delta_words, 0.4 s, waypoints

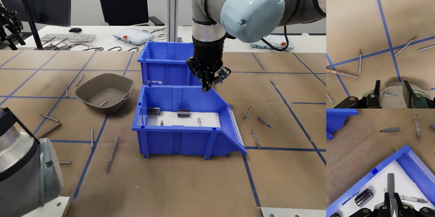R 128 329 468, 14 98 16, 74 0 -67, 9. L -508 254 626, 23 97 -2, 31 -6 95, 34. Camera 508, -1 67 74, 100 2 0

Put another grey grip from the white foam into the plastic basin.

R left 182 up 7 away 67 ccw 5 close 9 L tipaway 0 close 1
